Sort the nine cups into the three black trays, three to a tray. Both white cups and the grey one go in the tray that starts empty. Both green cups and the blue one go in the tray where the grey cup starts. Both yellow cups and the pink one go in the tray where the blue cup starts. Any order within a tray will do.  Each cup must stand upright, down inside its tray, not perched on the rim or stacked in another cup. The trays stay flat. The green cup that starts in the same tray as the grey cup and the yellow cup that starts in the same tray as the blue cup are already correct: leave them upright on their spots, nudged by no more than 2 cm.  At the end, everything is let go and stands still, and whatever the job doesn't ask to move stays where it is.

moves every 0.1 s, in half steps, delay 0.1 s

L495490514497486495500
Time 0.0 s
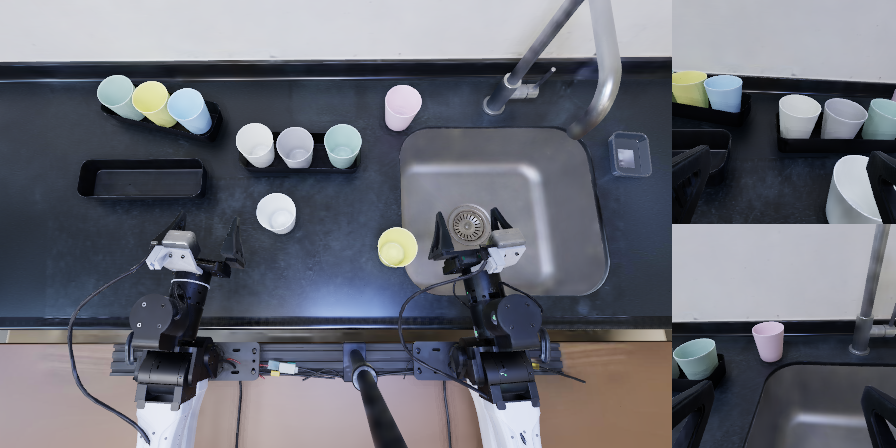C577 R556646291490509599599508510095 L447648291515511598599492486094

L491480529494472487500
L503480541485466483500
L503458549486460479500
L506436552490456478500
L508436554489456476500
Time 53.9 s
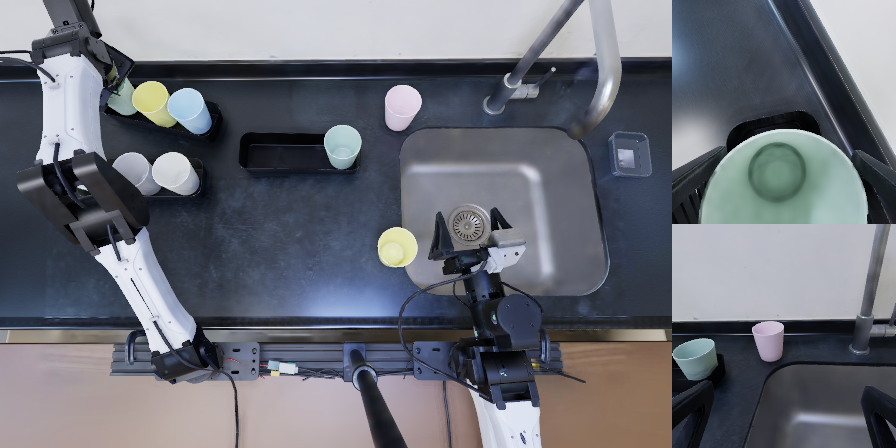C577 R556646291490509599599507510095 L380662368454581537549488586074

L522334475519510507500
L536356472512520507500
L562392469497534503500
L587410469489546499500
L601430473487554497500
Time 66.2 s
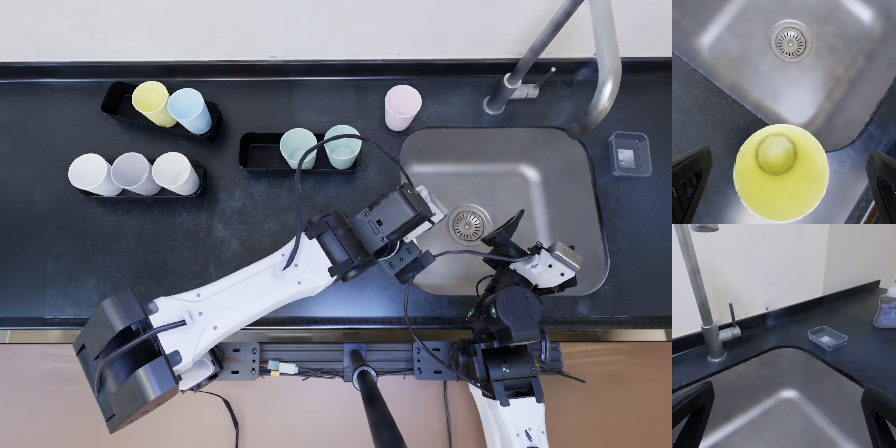C577 R588645283562510578578505438095 L534659282551583520554486417093

R504486499 L501500520508490498500
R504486499 L501500520508488498500
R502486499 L501500520508488498500
R502488499 L501498520508490498500
R504488499 L501498520508490498500
R503488497 L501498520508490498500
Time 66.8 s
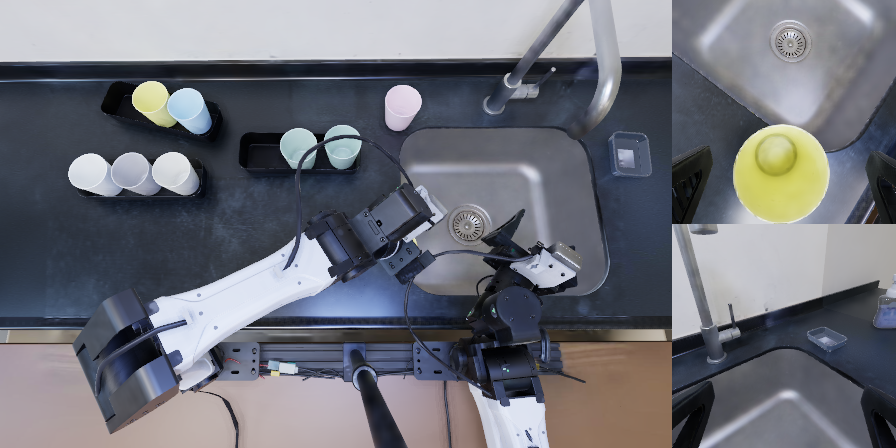C577 R589644283562509578578505437095 L534659282552583520555486417093

R501488498 L501498520508490500500
R501488498 L501498520508490500500
R501488498 L501498520508490500500
R504490499 L501498520508490498500
R504490499 L501498520508490498500
R502492499 L503498518506490498500
R502492499 L502500514506492498500
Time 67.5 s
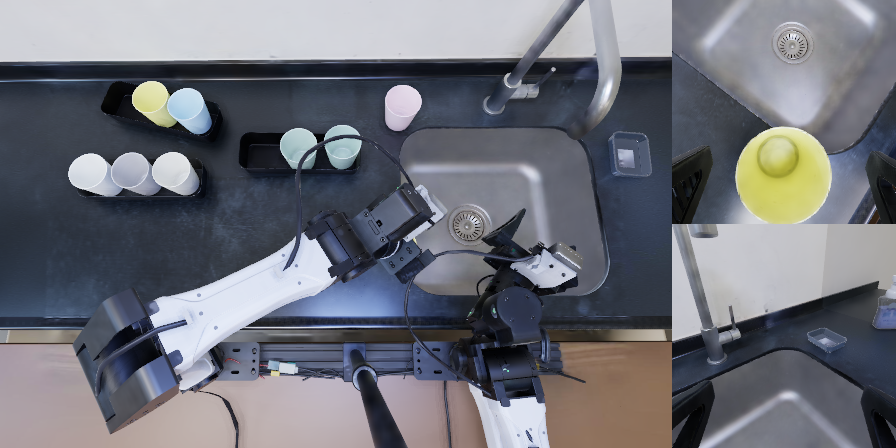C577 R589644283562509578578505437095 L534659283551583521555487418093

R502492499 L502500514506492498500
R502494499 L502498514506492498500
R502494499 L502500514506492498500
R502494499 L501500512504492499500
R502494499 L501500512504492499500
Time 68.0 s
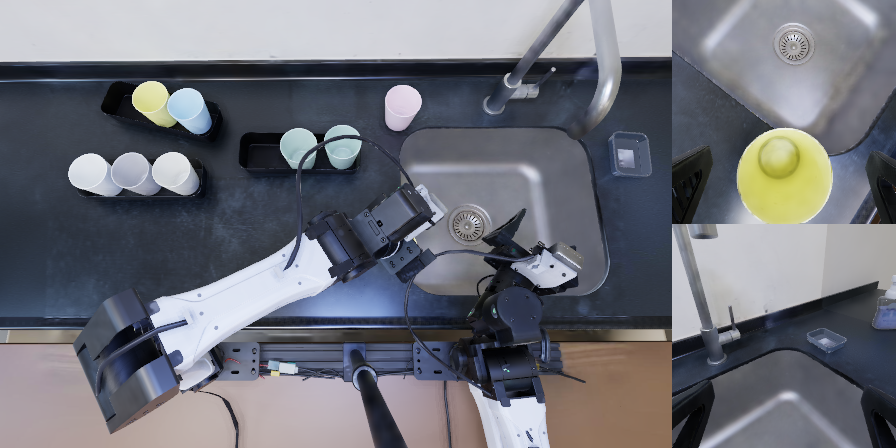C577 R589644283562509578578505437095 L534659283551583522556487418093

R502494499 L501500512504494499500
R502494499 L506512513505492497500
R502494499 L510526514509492494500
R502494499 L509546510507492494500
R502496499 L509558510507492496500
L509550512507492496500
L509542512507494494500
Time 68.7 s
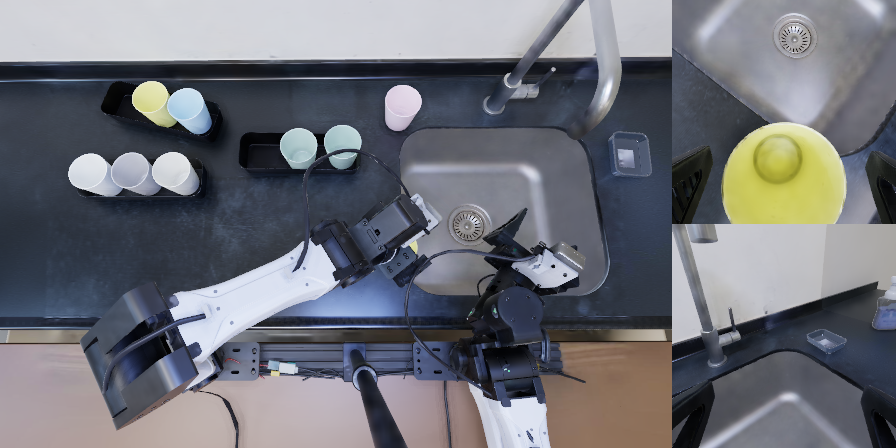C577 R589643283562509578577506437095 L534667281551584522556487418093

L509528512507494494500
L507520513505494497500
L506510513505494497495
L506502513505492497495
L503498512505492497490
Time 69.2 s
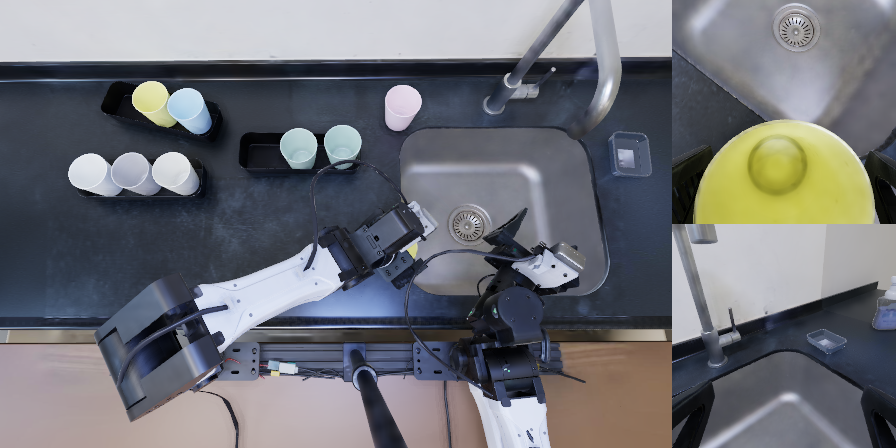C577 R589643283562508578577506437095 L534674281551583522556487418090

L503498512505494497490
L501500512506494498490
L499500513504494499490
L499500513504494499490
L499500513504494499490
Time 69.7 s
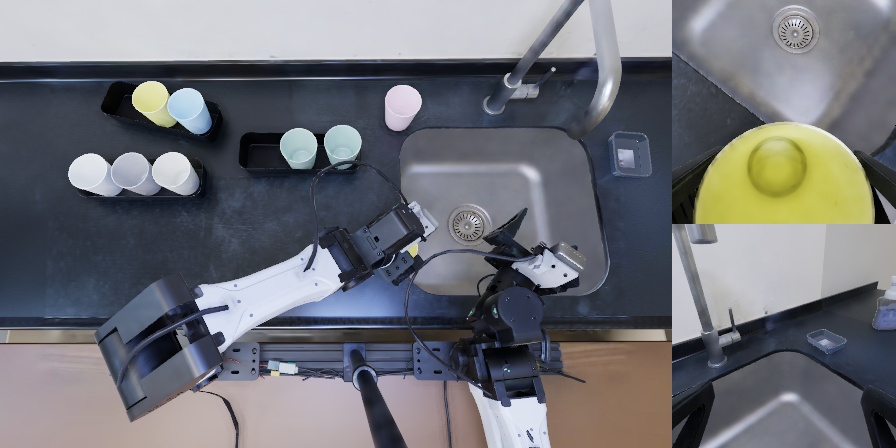C577 R589643283562508578577506437095 L534673281551583522556487418074

L499500513504492499495
L499500513504492499495
L494472510504492501495
L489446507503492503505
L482404509502490501500
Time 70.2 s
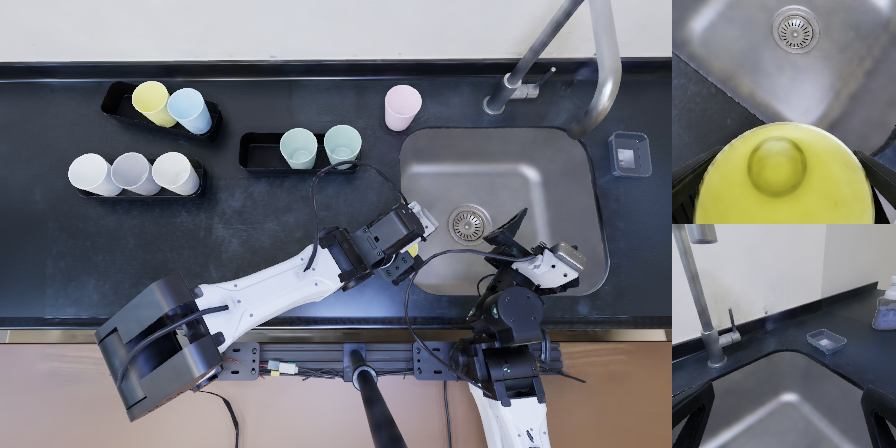C577 R589643283562508578577506437095 L534673281551583522556487418074

L477362514504486499500
L466334528509476494500
L450330538510468491500
L431364545507464494500
L420398550506464498500
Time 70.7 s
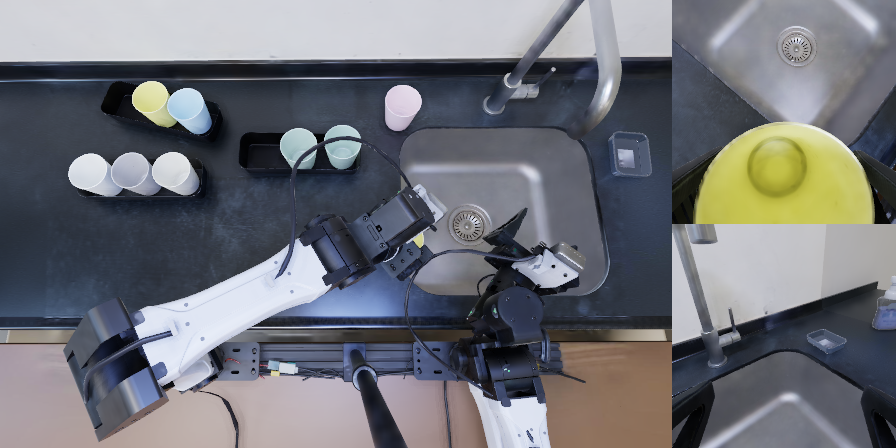C577 R589643283562508578577506437095 L532653282550583525561487421074

L413424554504464499500
L411432553506466498500
L408442551508466498500
L406450552508466498500
L406464550508466498500
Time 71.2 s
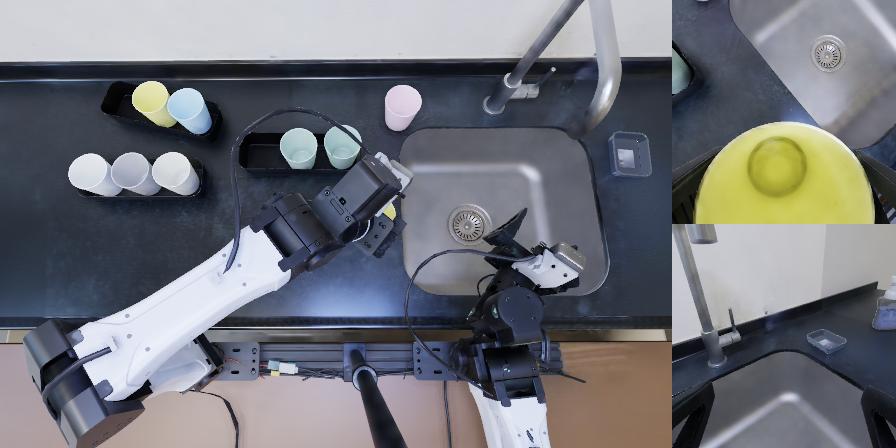C577 R589643283562508578577506437095 L518645291544584533574488433074

L403478547504466499500
L402486545504464501500
L404482544504464501500
L406476544506464498500
L404474544508464498500
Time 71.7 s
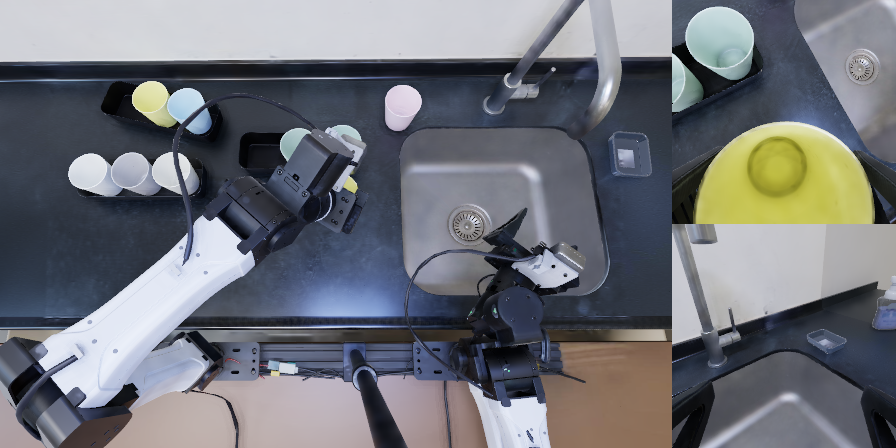C577 R589643283562508578577506437095 L503644300537584540585488448074

L404476544508464500500
L404476544506464500500
L407474546506462500500
L407470546508462500500
L410468551508462500500
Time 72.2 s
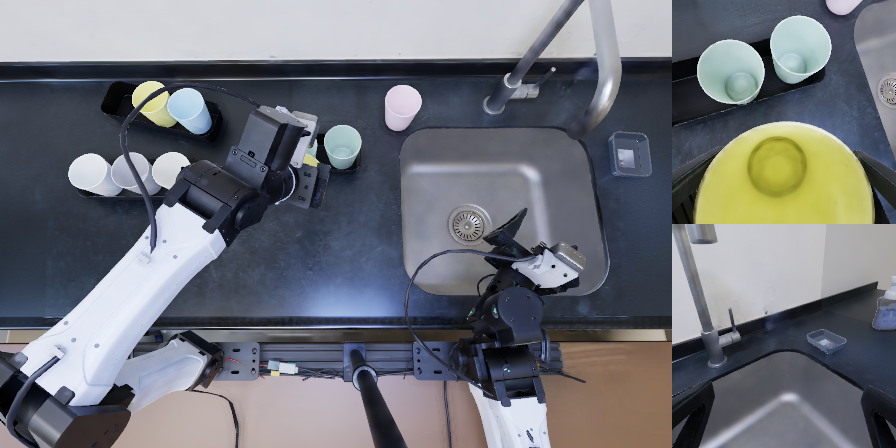C577 R589643283562508578577506437095 L487644309528584546593488466074

L412466557510462499500
L410466557510460499500
L410468559508460500500
L410474557507460502500
L410478557507460502500
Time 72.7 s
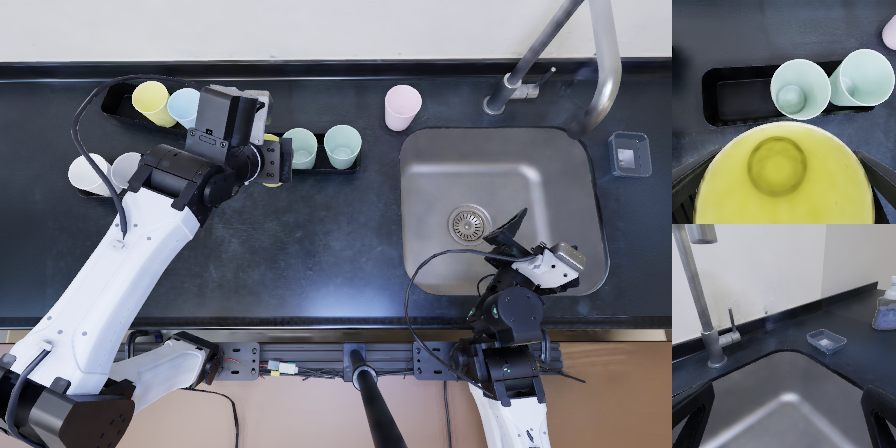C577 R589643283562508578577506437095 L471642318518584552598488486074

L406478552507460502500
L406474552507460502500
L405472554507460502500
L406472552507460502500
L404476550507460502500
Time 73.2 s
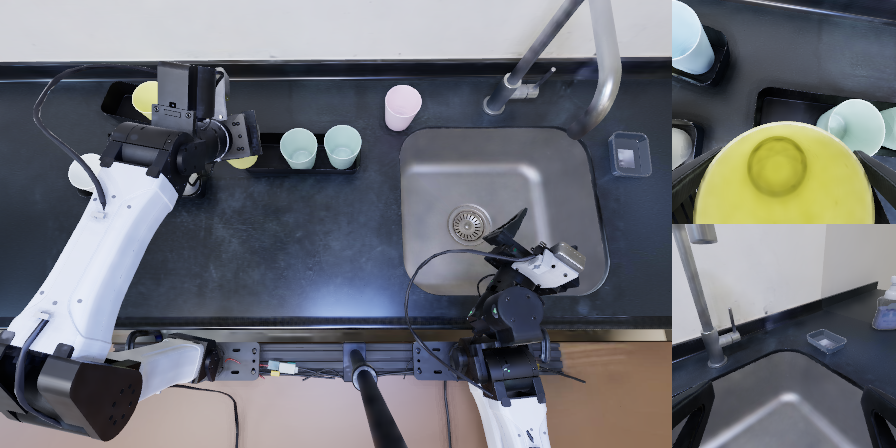C577 R589643283562508578577506437095 L456642328507584554599488507074

L403478547505460505500
L403476547505460505500
L403476547505460505500
L400476545505460505500
L400478543505460505500
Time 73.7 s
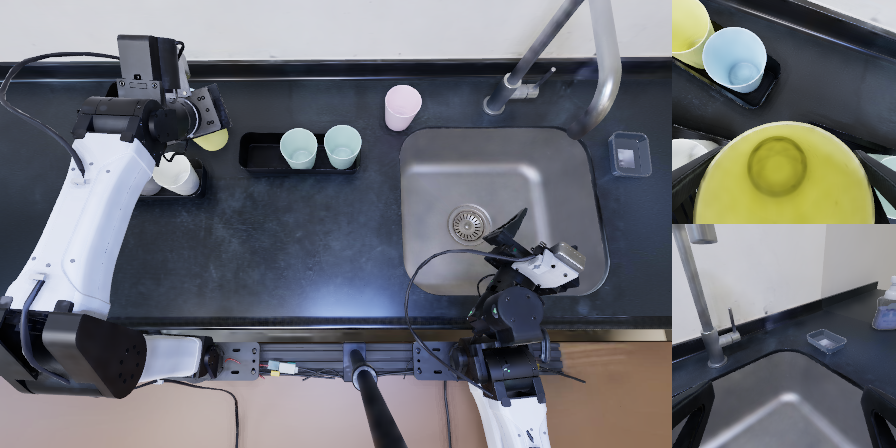C577 R589643283562508578577506437095 L441642337495584554596488527074

L399478541503460505500
L401480539503460505500
L400480537503460505500
L397482534501460504500
L397482534501460504500
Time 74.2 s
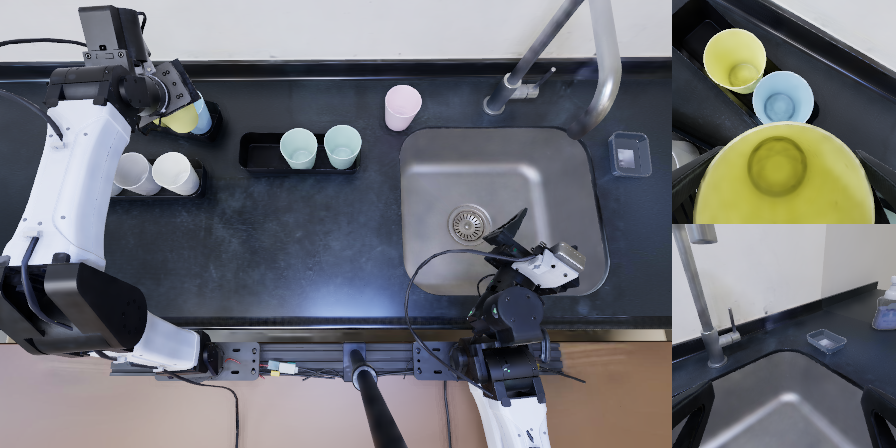C577 R589643283562508578577506437095 L425642346485584552589488545074

L397482534502460506500
L400484529500462506500
L399486527499462504500
L399486525497462505500
L398490521497462505500
